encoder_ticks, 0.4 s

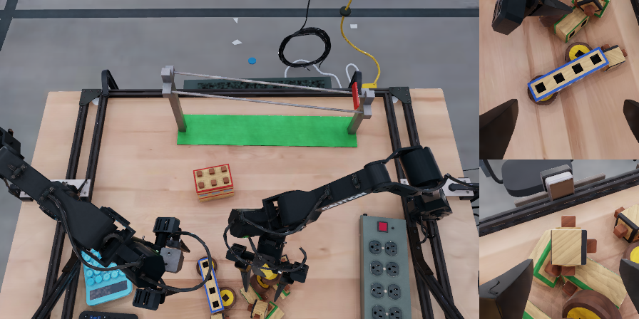R joints 10 119 78 -21 -47 -44, -211 -33 80, -78 18 -60, 31 94 -12, 65. L joints -34 84 64 -40 -12 -21, -175 143 158, -10 -52 -85, -98 18 0, 80. Camera -304 2 1023, 41 1 -91, 0 -100 -1
2166,3397,2932,1813,1510,1542,65,1656,3007,2778,1590,1907,1811,80

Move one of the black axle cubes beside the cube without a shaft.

2193,3427,2942,1856,1524,1575,65,1656,3007,2778,1590,1907,1811,80
